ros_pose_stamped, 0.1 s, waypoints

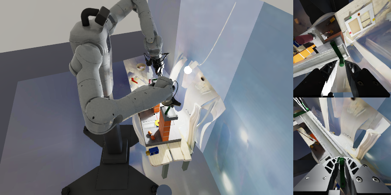R 399 -154 294, 26 43 -86, 86 -51 0, 13. L 369 117 296, 25 -7 -97, 24 97 0, 18. Camera 272 -894 1058, -1 73 -69, 100 1 0
right_pose: {position: {x: 0.3989, y: -0.1545, z: 0.2945}, orientation: {x: -0.840, y: -0.476, z: -0.228, w: 0.130}}
right_gripper: {position: 0.0133}
left_pose: {position: {x: 0.3695, y: 0.1167, z: 0.2960}, orientation: {x: 0.118, y: 0.984, z: -0.017, w: 0.130}}
left_gripper: {position: 0.0181}

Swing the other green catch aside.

right_pose: {position: {x: 0.3896, y: -0.1522, z: 0.2945}, orientation: {x: -0.818, y: -0.515, z: -0.219, w: 0.137}}
right_gripper: {position: 0.0117}
left_pose: {position: {x: 0.3695, y: 0.1077, z: 0.2948}, orientation: {x: 0.157, y: 0.979, z: -0.022, w: 0.127}}
left_gripper: {position: 0.0115}
